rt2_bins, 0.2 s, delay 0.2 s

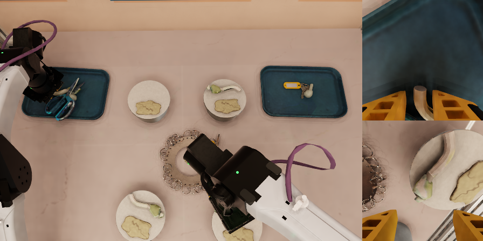R 210 -95 121, -9 -3 -100, -88 -46 9, 50. L 549 387 16, 20 15 -97, 84 -54 9, 21. Camera 149 -6 773, 37 1 -93, 0 -100 -1

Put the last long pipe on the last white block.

0 128 129 127 127 129 128 91 128 128 128 128 127 128 255
